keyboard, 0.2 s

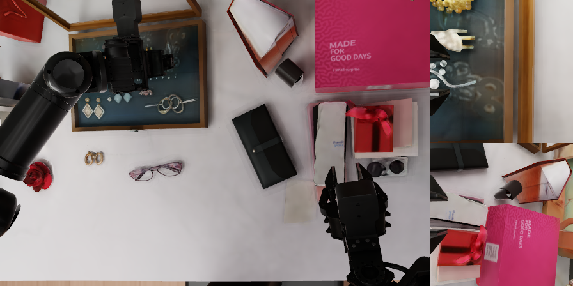R 40 701 -65, -11 76 64, 99 0 16, 33. L -361 839 174, -1 98 21, 100 0 3, 34. Camera 876, -27 96 -2, 96 27 0

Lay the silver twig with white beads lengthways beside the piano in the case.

R> x1 L> d1 z15
